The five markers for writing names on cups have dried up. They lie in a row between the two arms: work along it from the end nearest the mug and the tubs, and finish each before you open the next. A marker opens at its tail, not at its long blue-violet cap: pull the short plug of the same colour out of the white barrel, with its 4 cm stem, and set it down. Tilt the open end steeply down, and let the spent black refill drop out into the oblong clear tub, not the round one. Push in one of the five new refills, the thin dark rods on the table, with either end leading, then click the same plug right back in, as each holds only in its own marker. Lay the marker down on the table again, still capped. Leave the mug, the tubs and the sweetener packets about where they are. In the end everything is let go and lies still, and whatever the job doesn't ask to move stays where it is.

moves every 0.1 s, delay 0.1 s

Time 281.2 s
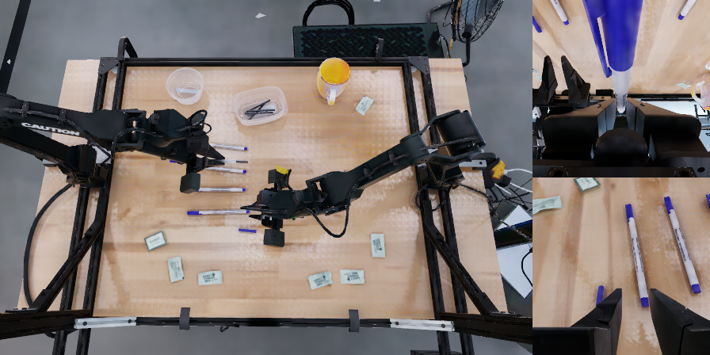C572 R490733296424565505507500600019 L473706328576565500500500600008

R504517485
R501504498
hold
hold
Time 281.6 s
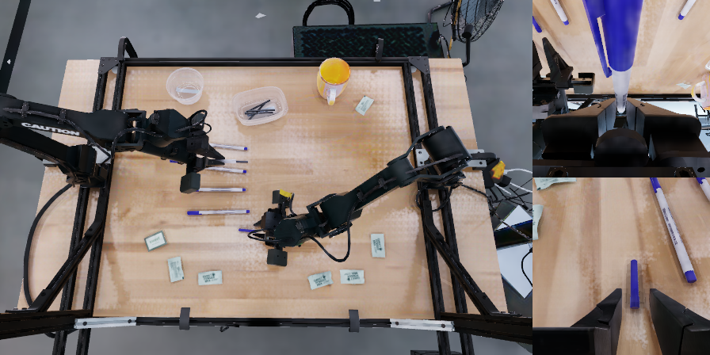C572 R491738292424564506508500600019 L473706328576565500500500600008

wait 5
R500502500
R500505500
R500506501
R500506500
R500506500
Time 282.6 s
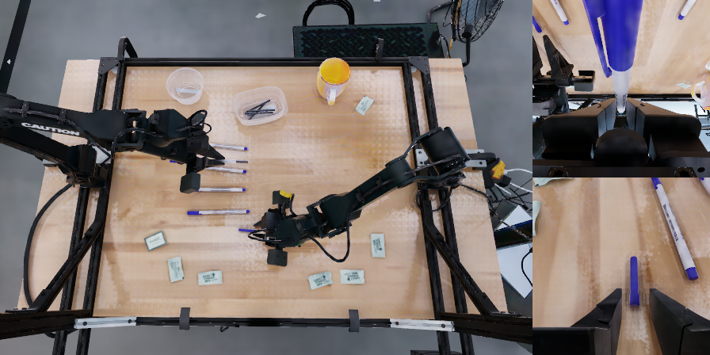C572 R491739292424564506508500600019 L473706328576565500500500600008

R499506500500501500500
R499505501
R500506500
R500505500
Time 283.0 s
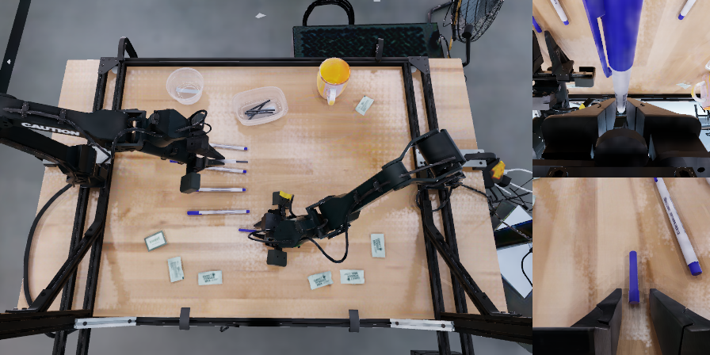C572 R491741292424564506508500600019 L473706328576565500500500600008

R500505501
R500505501
R500506501
R500504500
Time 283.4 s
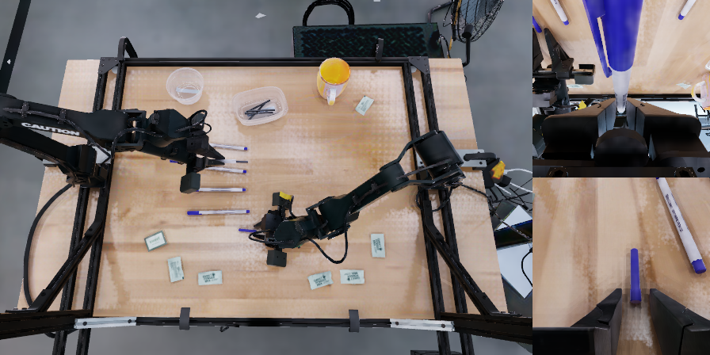C572 R490742292423563506508500600019 L473706328576565500500500600008

R500503501
R501503500
R501503500
R501503500
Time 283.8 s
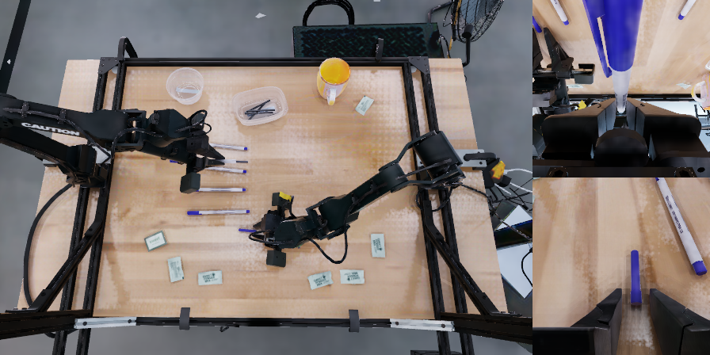C572 R490742292423563507509500600019 L473706328576565500500500600008

hold
R501502501
R501502500
R501502501
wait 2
R501501500
R502501500
R502501500500500500481
R502502501500501499481
R501501500500500499490
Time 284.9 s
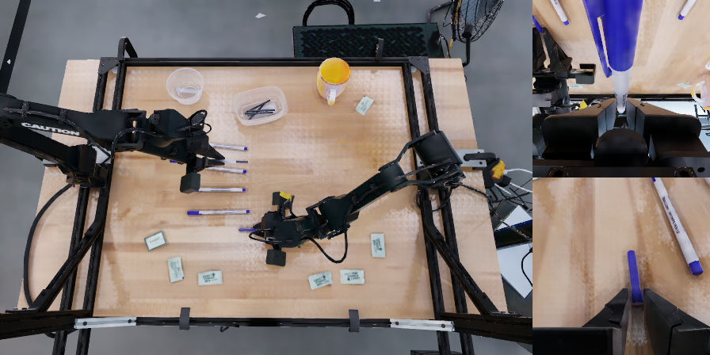C572 R490742293422563507510500600009 L473706328576565500500500600008

R501501499500500499494
R500500500501500500494
R501501499500500500494
hold
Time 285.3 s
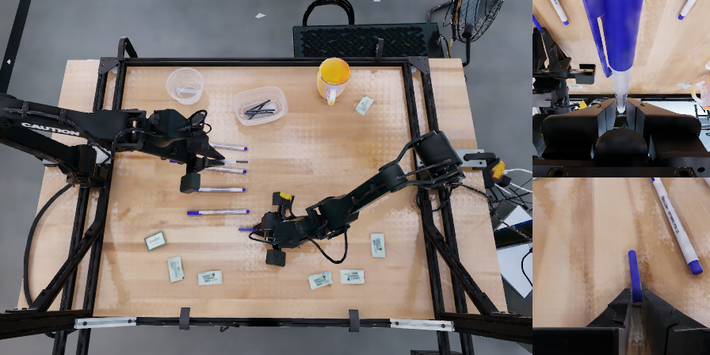C572 R490742293423563508510500599007 L473706328576565500500500600008

hold
R501494500
R501489500
R500485500
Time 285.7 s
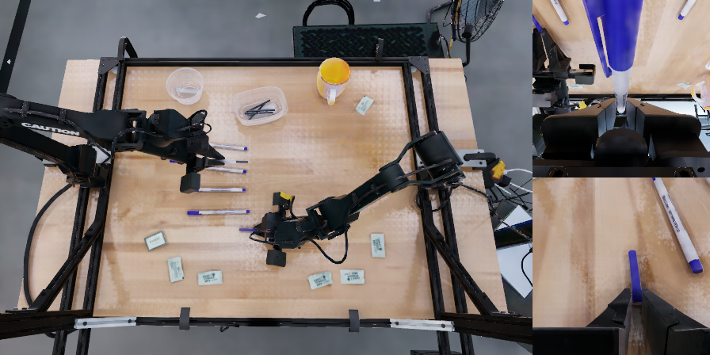C572 R492742293424565507509499600007 L473706328576565500500500600008

R499483500
R497481500
R498488500
R498493500
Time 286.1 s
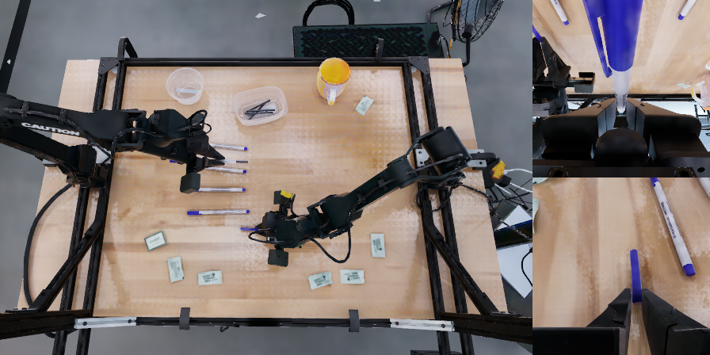C572 R492738292425565507509499600007 L473706328576565500500500600008

R498495500
R498496500
R497495500
R498496500
R498496500
R499498500
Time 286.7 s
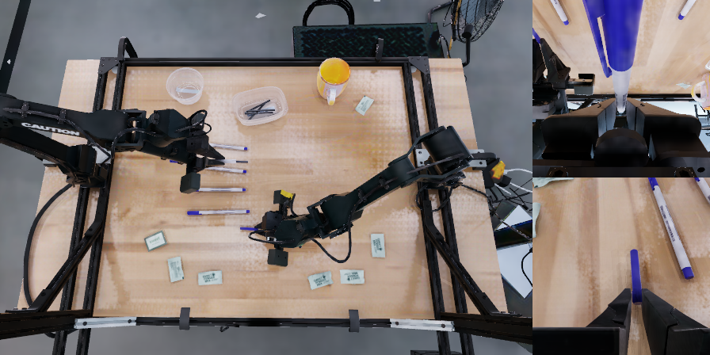C572 R491737292424565507509500600007 L473706328576565500500500600008

hold
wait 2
R500495506
R500483520500499500494
R502469537500497499494
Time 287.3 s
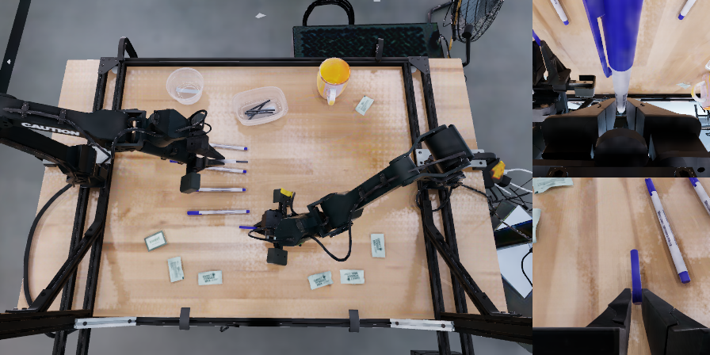C572 R491734296424564507510500600007 L473706328576565500500500600008

R507460551500496499494
R514454556500496501494
R521456556500497502494
R525461550501497502494
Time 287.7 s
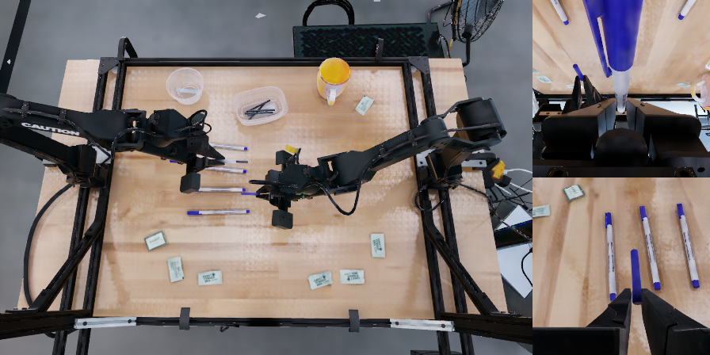C572 R494719314423564504505501600007 L473706328576565500500500600008

R524469537501497502494
R516481521501497501494
R507494508
R502501501
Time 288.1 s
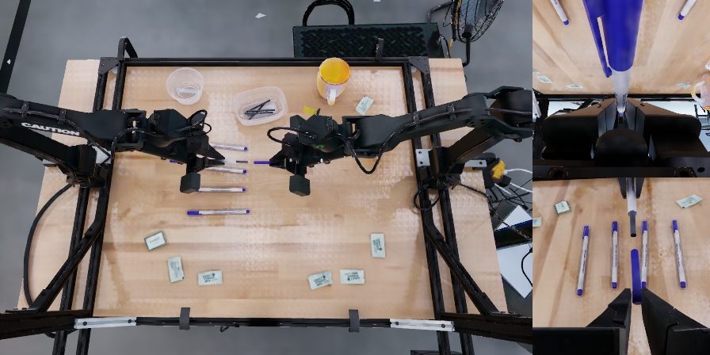C572 R501707328422562501501500600007 L473706328576565500500500600008

hold
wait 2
R497499499500501502494
R494498498500502503494
R493498499500503502494
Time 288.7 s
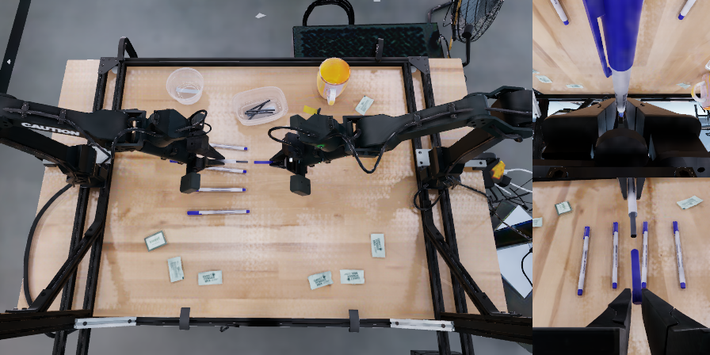C572 R500707327420560502502500600007 L473706328576565500500500600008

R494500500
R493499500
R493500500
R494499500
